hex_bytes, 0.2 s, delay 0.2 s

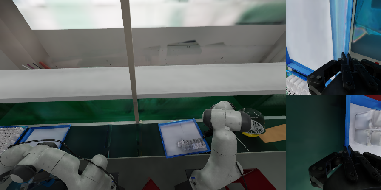R 608 1111 459, -43 88 -21, -88 -46 -11, 7. L -1090 1099 250, -6 90 42, 5 42 -90, 7. Camera 1142, -1 72 69, 100 1 0

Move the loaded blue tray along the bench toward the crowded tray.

8037FE8057F87FB7F9FFF800800800800800800FF0
